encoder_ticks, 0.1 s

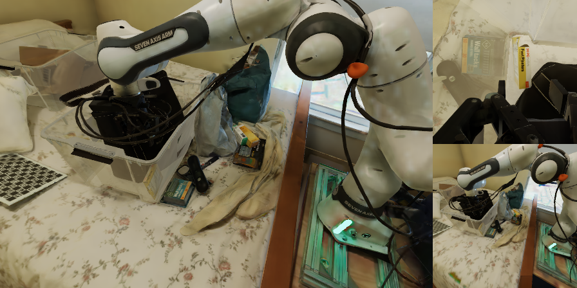R joints 13 43 -5 -76 12 106 80, 674 139 217, -20 11 -97, 95 26 -17, 54. Camera 254 536 689, 28 -71 -65, -90 -43 8
2191,2535,1988,1186,2181,3249,2958,54

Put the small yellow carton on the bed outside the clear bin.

2190,2555,1989,1206,2187,3256,2965,54
